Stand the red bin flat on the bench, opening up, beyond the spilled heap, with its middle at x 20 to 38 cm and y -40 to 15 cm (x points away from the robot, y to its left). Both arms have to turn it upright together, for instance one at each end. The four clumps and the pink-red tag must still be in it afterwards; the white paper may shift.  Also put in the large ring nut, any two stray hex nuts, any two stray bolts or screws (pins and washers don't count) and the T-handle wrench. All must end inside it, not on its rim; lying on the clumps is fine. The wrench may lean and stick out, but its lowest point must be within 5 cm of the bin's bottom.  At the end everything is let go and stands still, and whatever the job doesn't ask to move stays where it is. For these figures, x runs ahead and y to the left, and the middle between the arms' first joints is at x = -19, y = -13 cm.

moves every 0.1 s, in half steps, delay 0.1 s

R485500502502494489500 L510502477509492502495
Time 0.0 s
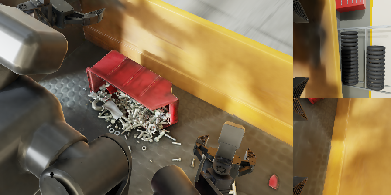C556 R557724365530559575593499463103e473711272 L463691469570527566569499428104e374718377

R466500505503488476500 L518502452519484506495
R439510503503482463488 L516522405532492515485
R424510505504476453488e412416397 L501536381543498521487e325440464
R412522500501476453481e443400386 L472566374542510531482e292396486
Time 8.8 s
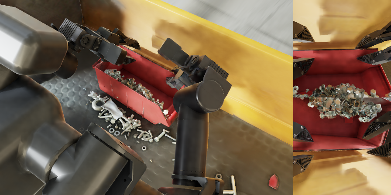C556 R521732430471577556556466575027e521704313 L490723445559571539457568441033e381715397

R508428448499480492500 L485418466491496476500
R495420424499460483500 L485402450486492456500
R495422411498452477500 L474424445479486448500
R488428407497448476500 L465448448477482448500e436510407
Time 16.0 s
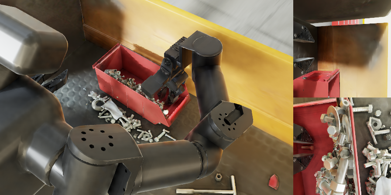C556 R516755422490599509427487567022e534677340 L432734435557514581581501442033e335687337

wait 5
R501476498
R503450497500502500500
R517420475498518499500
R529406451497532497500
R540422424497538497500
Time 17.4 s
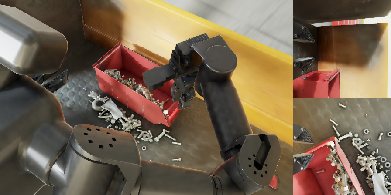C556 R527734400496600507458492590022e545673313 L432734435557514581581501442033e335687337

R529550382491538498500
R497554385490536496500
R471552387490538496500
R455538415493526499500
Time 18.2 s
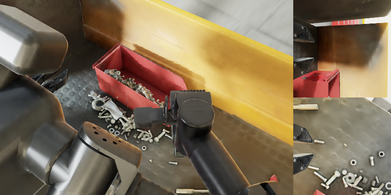C556 R525747369500600500497500600022e545670286 L432734435557514581581501442033e335687337

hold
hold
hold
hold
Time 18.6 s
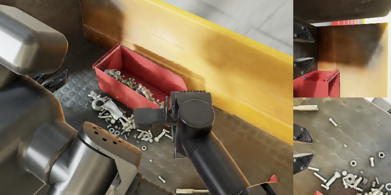C556 R524747368500600500497500600022e545669286 L432734435557514581581501442033e335687337

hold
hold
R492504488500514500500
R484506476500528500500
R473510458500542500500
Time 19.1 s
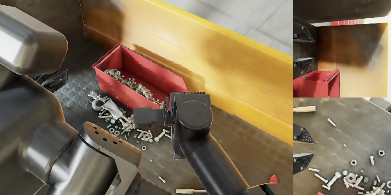C556 R524747367500600500504500600022e545670285 L432734435557514581581501442033e335687337

R465514448499554502500
R461516442497556503500
R458516445499554502500
R458514450499548502500
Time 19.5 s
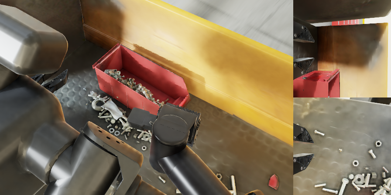C556 R519749357502600501543499590022e543672281 L432734435557514581581501442033e335687337

R460514454498542506500
R476528473499522504500
R487542491
R495536496
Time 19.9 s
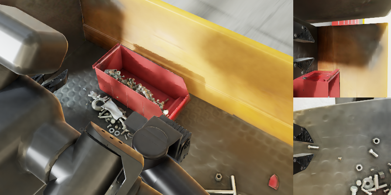C556 R514753351500600500562500578022e540678281 L432734435557514581581501442033e335687337

R498522499
R499510502500500500479
R497506500500500500479e490516496
R498504499500500500486e490514496
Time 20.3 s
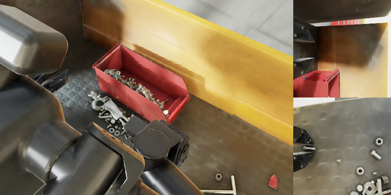C556 R514757351500600500562500578011e539680280 L432734435557514581581501442033e335687337

R497504497499500502495
R497504497497500500495
R497504497497500500495
R497504497
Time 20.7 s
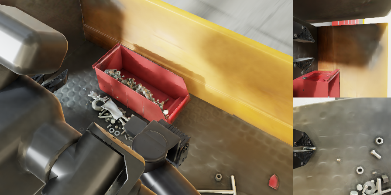C556 R514757351501600500562499578006e538681280 L432734435557514581581501442033e335687337

R497504497
R497504497
R497504497
R497504497
R497504497
R497504497
R497504497
R497504497
R497474497
R497442500
R511414545506474500495
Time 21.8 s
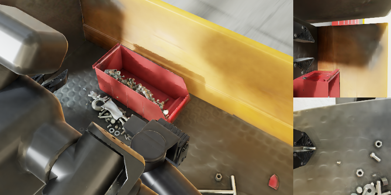C556 R513752350499600498562502578006e540679282 L432734435557514581582501442033e335687337

R520406581508450499495
R546424615511446496495
R561450633511448496495
R566460640511450496495
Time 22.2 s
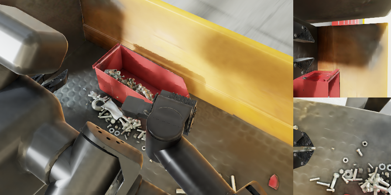C556 R518739368497600501527500596006e544674289 L432734435557514581581501442033e335687337

R566462640511450496495e520484584
R559468639510448498495e516482597
R555472638508446497495
R529490631510442498495
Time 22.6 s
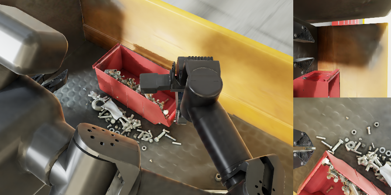C556 R527735392496600506492494600006e546672304 L432734435557514581581501442033e335687337

R506504624508440499495
R473528604506440500495
R451544595507440498495
R432562571505444497495
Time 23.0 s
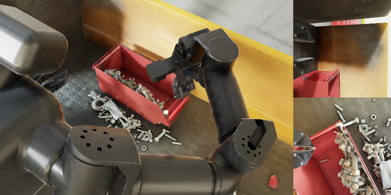C556 R522740418491599510445487582006e541673329 L432734435557514581581501442033e335687337

R423570555504448498495
R451566529501468498495
R482556511498490496495
R502534501498498496521
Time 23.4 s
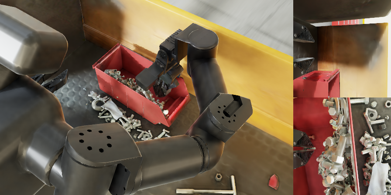C556 R512751425489599510427485567006e534674342 L432734435557514581581501442033e335687337

R498516499498498499521
R506504500500500497517
R506502500500500497507
hold
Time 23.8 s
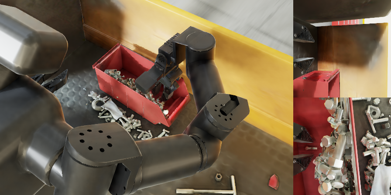C556 R511754425489599510427485566025e533675343 L432734435557514581581501442033e335687337

R506502500
R506502500
hold
hold
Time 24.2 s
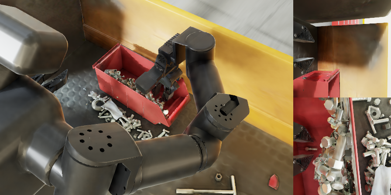C556 R512755425490599509427486567026e533675343 L432734435557514581582501442033e335687337

hold
R500472503
R499444507
R492404522501506498500
R486382531498512496500
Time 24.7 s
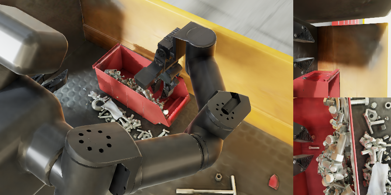C556 R511745426491599507428488568026e534672343 L432734435557514581582501442033e335687337

R479378497498512496500
R475388462498512496500
R480420416497512497500
R479446391498510499500e555474410
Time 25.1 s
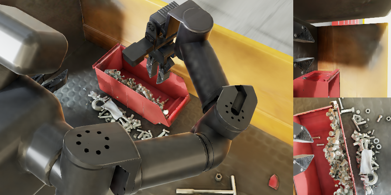C556 R508725421495600505434492575026e538668339 L432734435557514581582501442033e335687337

R480484374497510497500e551476399
R483504371497510495500
R479542381495510496500
R480572389494510498500
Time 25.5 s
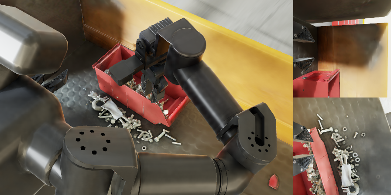C556 R504722398497600505441495580026e547666321 L432734435557514581582501442033e335687337

R477598408493510499500e504514437
R479612423493510499500e498518453
R485592441494506498500
R486570456493504499500
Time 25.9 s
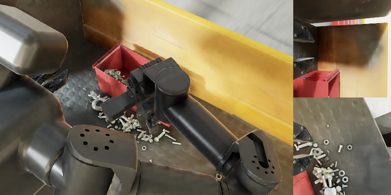C556 R501743381501600502447499585026e548669309 L432734435557514581582501442033e335687337

R490536478
R495512490
hold
hold
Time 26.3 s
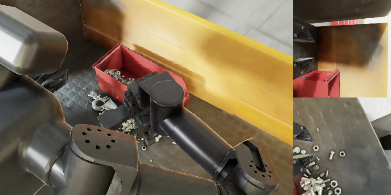C556 R500747378501600499448501585026e547672307 L432734435557514581582501442033e335687337

R492520493
R486540488
R486548485
R491542492
R497530497
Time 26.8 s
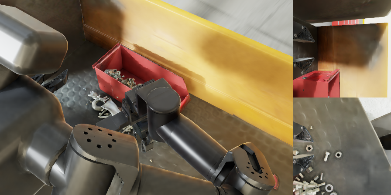C556 R498754377501600500448500585026e546674307 L432734435557514581582501442033e335687337

R497522497
R498512499500500500475
R498506499500500500475
R500504497500500500483
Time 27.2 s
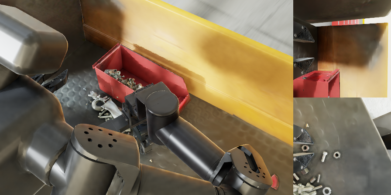C556 R498757377501600500448500585013e545675307 L432734435557514581582501442033e335687337

R500504497499500502489
R498504496499500502489
R500504497500502500489
R500504497
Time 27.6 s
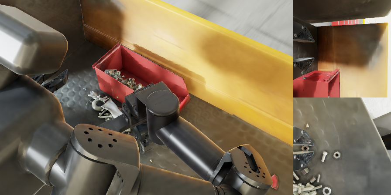C556 R498757377501600500448500585013e545675307 L432734435557514581582501442033e335687337

R498504496
R498504496
R498504496
R498504496
R498504496
R498504496
R498504496
R498504496
R501478496
R501450496
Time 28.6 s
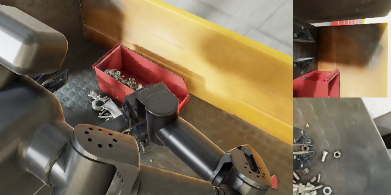C556 R498757376501600500448500585013e546674306 L432734435557514581582501442034e335687337

R536422505503494503490
R570410508506490502490
R595406538508492499490
R593408560509490502490
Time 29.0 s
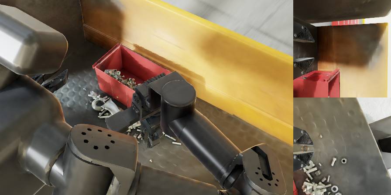C556 R505743376497600500443499582013e548667303 L432734435557514581582501442034e335687337

R583418591509490502490
R574430610508490499490
R545462625509486502490
R531490631509486502490
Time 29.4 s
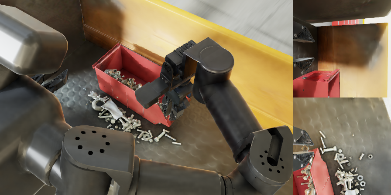C556 R520729393495600504436494576013e549661312 L432734435557514581582501442034e335687337

R498538615507488504490
R476574601506488505490
R463594576503488505490
R463596563502490504490
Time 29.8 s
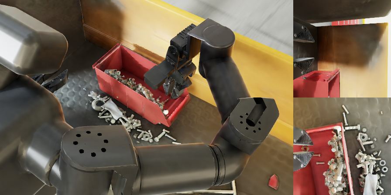C556 R518741418491599510428487568013e543665333 L432734435557514581582501442034e335687337

R475578534500494503490
R489560512
R499534502498500499514
R496514499498500499514
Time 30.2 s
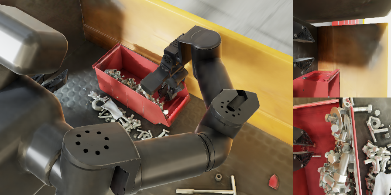C556 R516753422490599510427486567013e537669341 L432734435557514581582501442034e335687337

R497502500500500500512
R500500500500500500505
hold
hold
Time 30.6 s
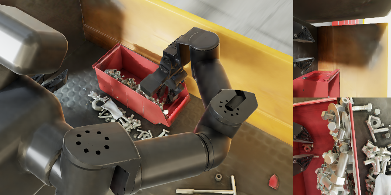C556 R515754422490599509427486567025e537670341 L432734435557514581582501442034e335687337

hold
R503470500
R507440501
R525400493501498498500
R538380480498498496500
R510386453500498494500
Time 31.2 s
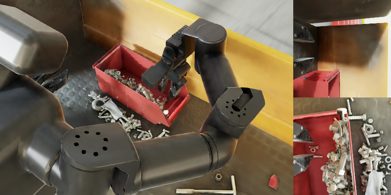C556 R519737419491599506426489566025e541665337 L432734435557514581582501442034e335687337

R468404430500496494500
R434434408498496496500
R418454405498496496500
R408482398497494495500
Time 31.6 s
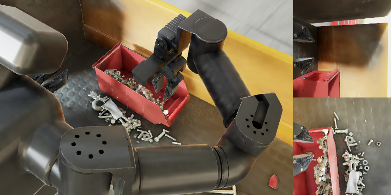C556 R511724405494600505425492566025e547660327 L432734435557514581582501442034e335687337

R408502396495494496500
R415536399495496496500
R423564403495496496500
R430590413494494498500e496532478
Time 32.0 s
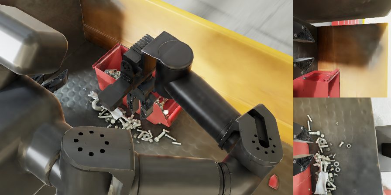C556 R494726386499600504424497564025e548663318 L432734435557514581582501442034e335687337

R440606423493496499500e490538484
R460590439493498499500
R466568451494496500500
R481534476
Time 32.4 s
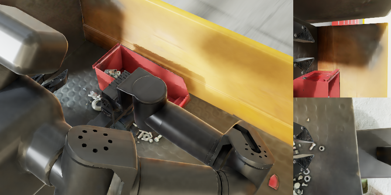C556 R484746372501600501422500563025e547670315 L432734435557514581582501442034e335687337

R489512488
hold
hold
R497520500
R496540499
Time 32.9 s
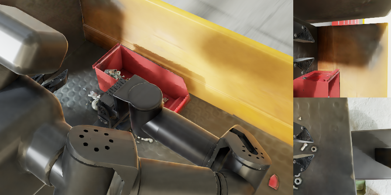C556 R483748371501600500422500562025e546672314 L432734435557514581582501442034e335687337

R497546495
R497540495
R500528497
R500520497
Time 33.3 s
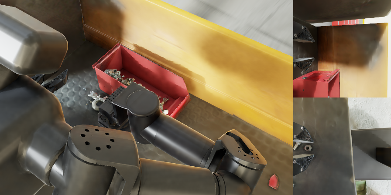C556 R482756371500600500422500562025e545675314 L432734435557514581582501442034e335687337

R501510498500500500475
R500506497500500500475
R500504500500500500483
R501504498500502500489
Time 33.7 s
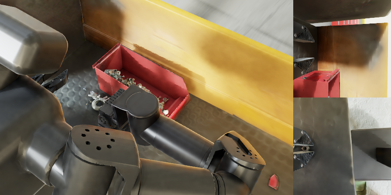C556 R482757371500600500422500562012e544676314 L432734435557514581582501442034e335687337

R501504498499502502489
R501504498499500502489
R501504498
R501504498
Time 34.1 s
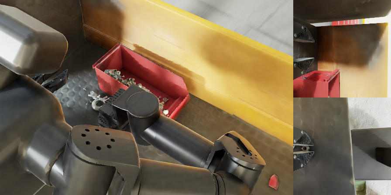C556 R482757371500600500421500562012e545675314 L432734435557514581582501442034e335687337

R501504498
R501504498
R501504498
R501504498
R501504498
R501504498
R501504498
R503474500
R503444503
R524408534503502500490
R541390557504502501490
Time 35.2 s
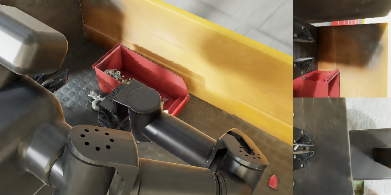C556 R482748371498600498422500562012e546671315 L432734435557514581582501442034e335687337

R561390582510504501490
R569398592510504501490
R578416600507504501490
R580430609507504501490
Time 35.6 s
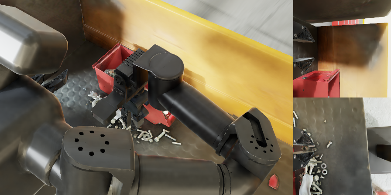C556 R492730385496600501422496563012e548663319 L432734435557514581582501442034e335687337

R584452613506506502490
R584466616506506502490e489466562
R579492617506506502490e479476572
R577512615504504501490
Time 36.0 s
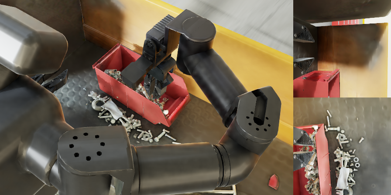C556 R510722410493600506424491565012e546658331 L432734435557514581582501442034e335687337

R549558590503504503490
R522592572503506505490
R491618532500504506490
R475622507502504504490
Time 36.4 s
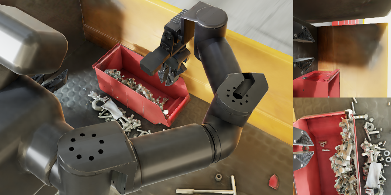C556 R516738426491599510426487566012e539661342 L432734435557514581582501442034e335687337

R477594493
R488568492e482540505
R498534499499500502519e488524505
R496514499497500503519
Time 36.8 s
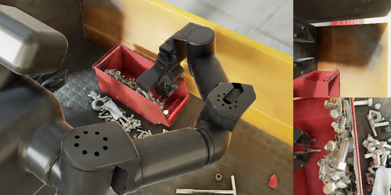C556 R513753425491599510426486566013e536668343 L432734435557514581582501442034e335687337

R500500503500500500516
R500498503500500500507
hold
hold
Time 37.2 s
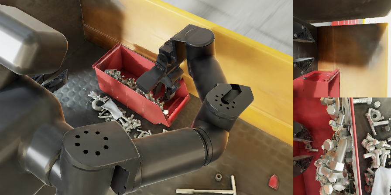C556 R512754425490599509426486566029e535669344 L432734435557514581582501442034e335687337

hold
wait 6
R500472500
R503446500500502500500
R526420488497516503500
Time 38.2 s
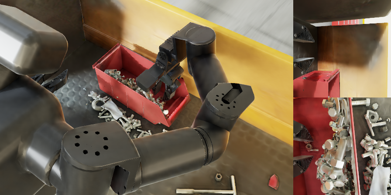C556 R512750424490599508427487567030e537668343 L432734435557514581582501442034e335687337

R545410473493528508500
R554438435492532506500
R550472403492532506500
R544500377491530508500
